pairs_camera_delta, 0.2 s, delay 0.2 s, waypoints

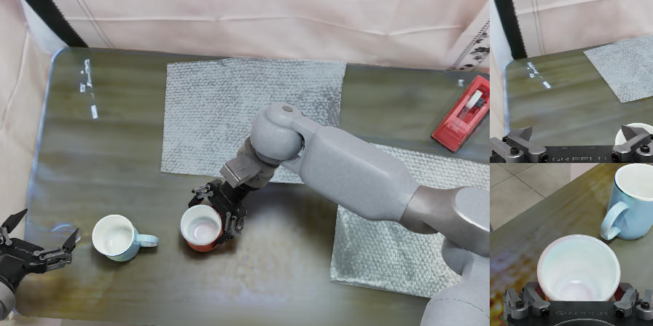R -87 134 1211, -50 62 60, -64 -73 22, 79. L -348 101 1105, 27 -55 79, 94 33 -9, 102. Camera 1253, 0 -29 -96

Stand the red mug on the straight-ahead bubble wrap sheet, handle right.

R: position x=-1 y=+2 z=-1 rotation rx=-0.4 ry=-0.1 rz=-0.4 grip=-41
